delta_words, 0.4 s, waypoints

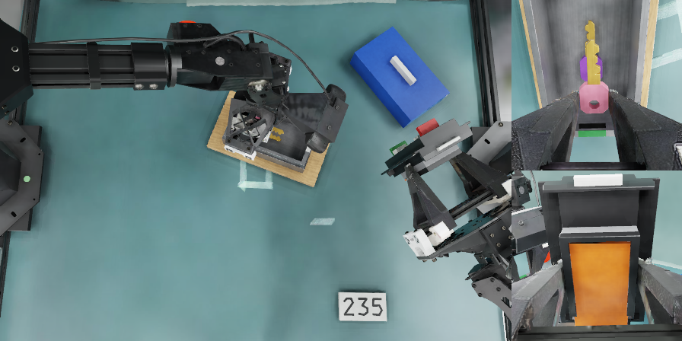R 215 548 129, -50 -1 87, 87 2 50, 48. L 1 691 229, 2 100 0, -38 1 -92, 19. Camera 769, -1 98 21, 100 1 0

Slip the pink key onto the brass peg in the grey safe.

R right 0 close 43 L left 1 down 12 away 3 tipaway 0 close 19
